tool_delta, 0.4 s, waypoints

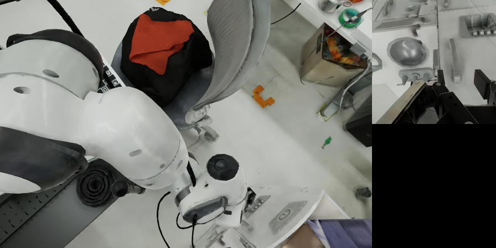R 170 836 -96, 26 88 -39, 82 0 57, 46. Camera 950, 0 97 24, 100 0 0

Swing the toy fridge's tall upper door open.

R494508561499500497501
